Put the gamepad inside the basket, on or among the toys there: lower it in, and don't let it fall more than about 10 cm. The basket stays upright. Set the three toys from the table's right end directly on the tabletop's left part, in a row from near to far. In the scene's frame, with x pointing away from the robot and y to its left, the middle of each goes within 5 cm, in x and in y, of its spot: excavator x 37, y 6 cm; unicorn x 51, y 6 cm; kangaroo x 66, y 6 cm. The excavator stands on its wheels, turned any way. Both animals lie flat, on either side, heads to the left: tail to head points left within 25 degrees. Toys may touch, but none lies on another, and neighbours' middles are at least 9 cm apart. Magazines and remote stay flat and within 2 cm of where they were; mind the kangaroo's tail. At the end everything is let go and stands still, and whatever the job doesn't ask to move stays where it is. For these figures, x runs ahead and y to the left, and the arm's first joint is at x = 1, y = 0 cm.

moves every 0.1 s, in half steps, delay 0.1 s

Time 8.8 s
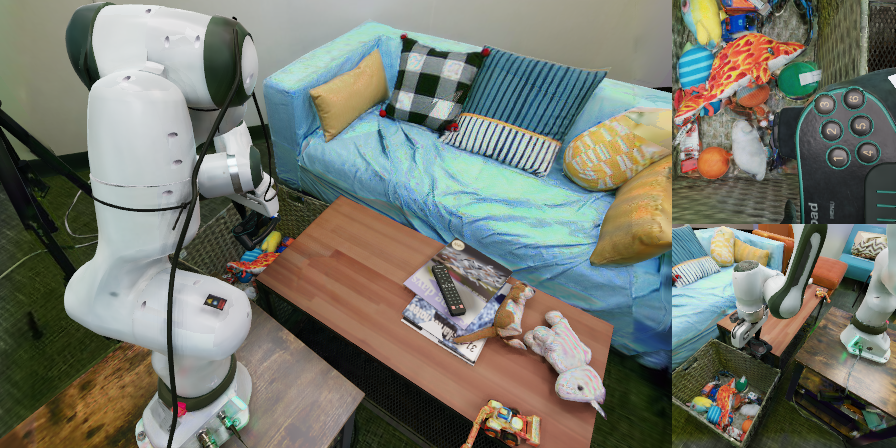C547 R431700436498600502587503451058e446546367

R410640568496482496490
R435670558495482494490
R466692543497482494490
R483702538499482494490
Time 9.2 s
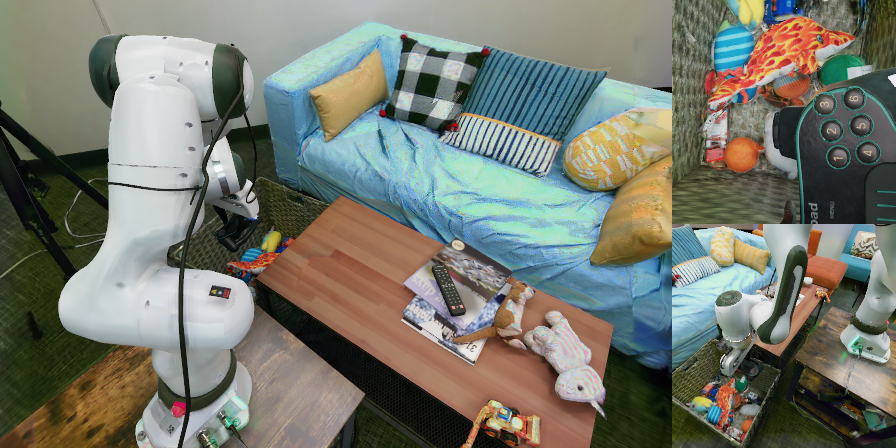C547 R417719443498600499592501460058e440562381

R495706531502484496490
R499704528504486496490
R502702526504488498490
R502702526504488498490
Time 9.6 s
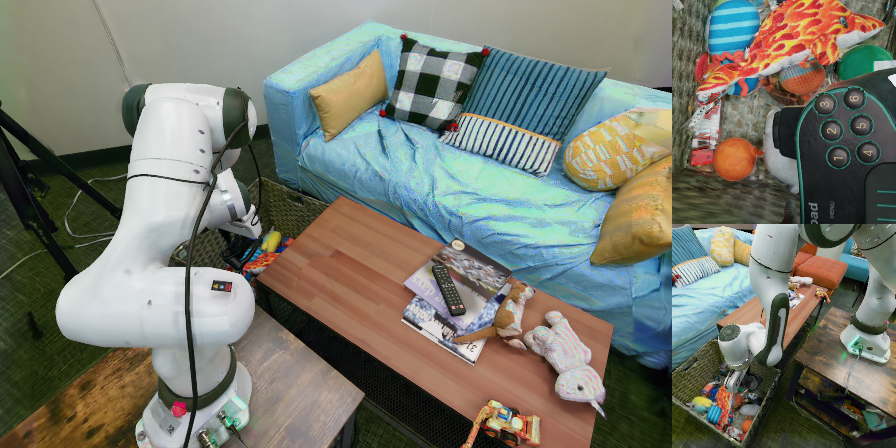C547 R415751444499600497594500465058e436589392

R504702526504490498490
R504702526506492497490
R504692526506494497490
R504682524508494497490
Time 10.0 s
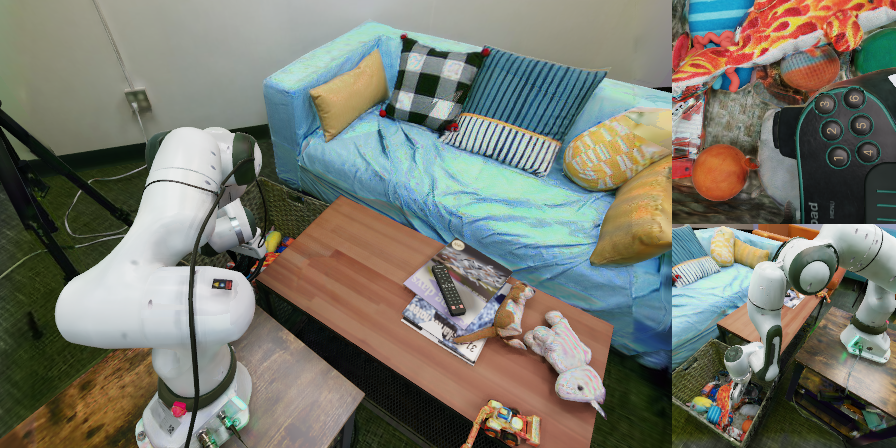C547 R415775444499600497594500466058e435611394

R504658524506494497490
R504638524506494497490
R504608522504496498490
R504586520
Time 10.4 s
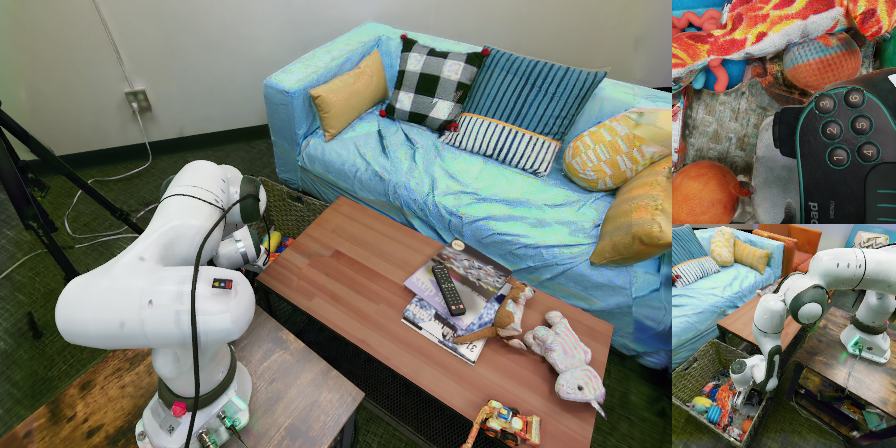C547 R416797445499600499594501467058e434634390

R501554516
R499530514
R499514510500496498518
R499506506498496498518
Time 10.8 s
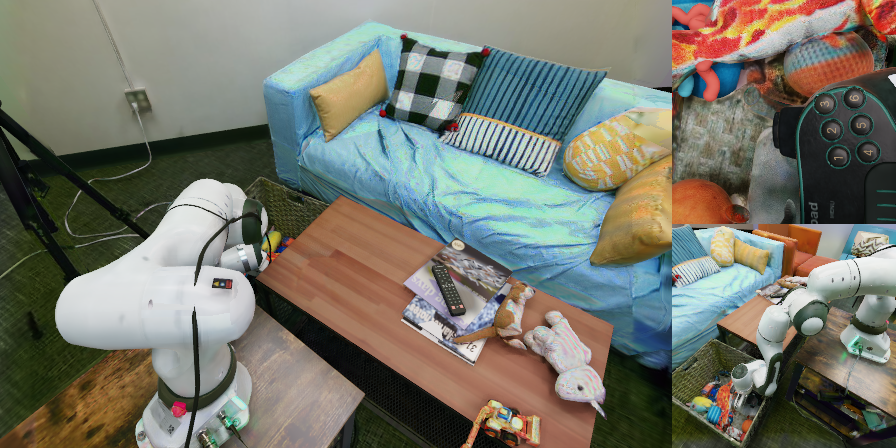C547 R416802447499600501594501467059e434642387

R498502502498496498516
R500504496
R499506492
R501506492
